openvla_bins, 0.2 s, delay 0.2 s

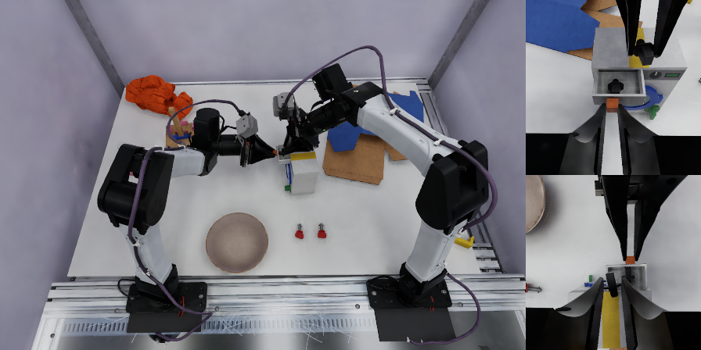R 64 -74 821, -78 34 53, -6 -88 48, 16. L 22 -64 881, 99 -3 16, 11 85 -51, 12. Camera 855, -2 -50 -86

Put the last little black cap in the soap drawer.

129 130 130 127 129 127 0 128 128 128 128 128 128 0
